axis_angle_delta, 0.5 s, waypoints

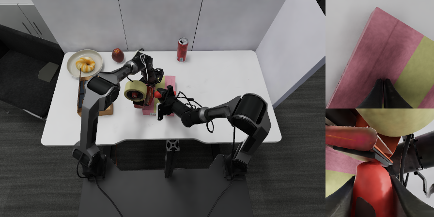R 290 22 156, 74 58 -35, 45 -3 89, 33. L 395 59 73, 10 -14 -98, 42 -89 17, 0. Camera -187 14 934, 46 -1 -89, 0 -100 1

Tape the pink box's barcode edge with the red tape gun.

right position: -0.2 -0.5 -3.1; rotation: 0.36 -0.05 0.93 0.5; gripper: 0.0
left position: -0.2 -0.1 -1.1; rotation: 0.60 0.79 -0.11 0.6
